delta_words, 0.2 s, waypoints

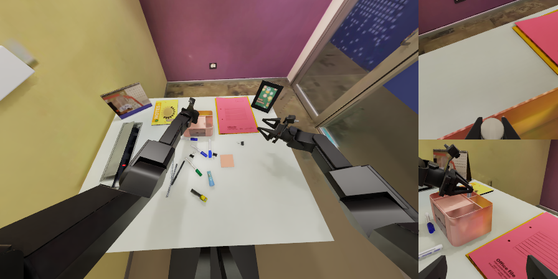R 257 462 349, -82 7 57, 57 0 82, 59. L -91 546 517, 26 45 85, 93 13 -35, 14. Base. Camera 660, 0 87 50, 100 0 0

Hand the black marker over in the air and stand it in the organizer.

R left 1 tipaway 0 open 1 L right 1 up 1 tipaway 0 close 14 B500500500
